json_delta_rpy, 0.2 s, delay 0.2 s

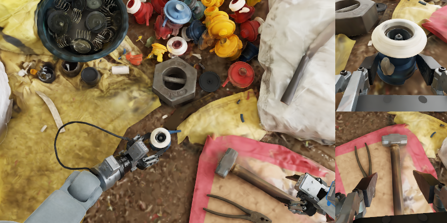R 259 -238 185, 16 50 -85, 95 -30 0, 59. L 335 119 39, 69 -54 -48, -62 -79 0, 55. Camera 115 43 1222, 26 6 -96, 23 -97 0

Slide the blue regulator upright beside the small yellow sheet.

{"left": {"position": {"x": -0.5, "y": 0.5, "z": -0.6}, "grip": 0.14}}
